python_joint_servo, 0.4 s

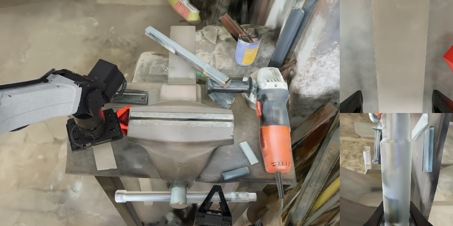R joints 73 122 27 73 73 104, 244 -60 55, 99 -2 -10, -10 -12 -99, 21. L joints -16 108 67 -43 -7 -44, 340 231 18, 12 8 -99, 47 -88 -2, 68. Camera 3 -2 716, 54 9 -84, 17 -98 0
right.servo_j([1.275, 2.125, 0.465, 1.279, 1.280, 1.815])
right.gripper.move(0.021)
left.servo_j([-0.282, 1.893, 1.165, -0.751, -0.117, -0.773])
left.gripper.move(0.068)

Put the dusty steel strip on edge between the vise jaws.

right.servo_j([1.285, 1.738, 0.481, 0.945, 1.201, 0.947])
right.gripper.move(0.000)
left.servo_j([-0.284, 1.916, 1.137, -0.685, -0.122, -0.767])
left.gripper.move(0.067)
